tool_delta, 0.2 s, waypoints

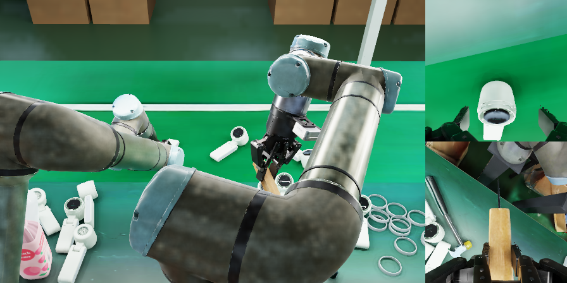R 124 663 708, -24 94 -22, -83 -32 -46, 30. L -195 891 1055, 10 89 44, -97 0 23, 88. Camera 962, 0 62 78, 100 0 0

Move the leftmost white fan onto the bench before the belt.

R499500501500501500470 L498495536504500507500
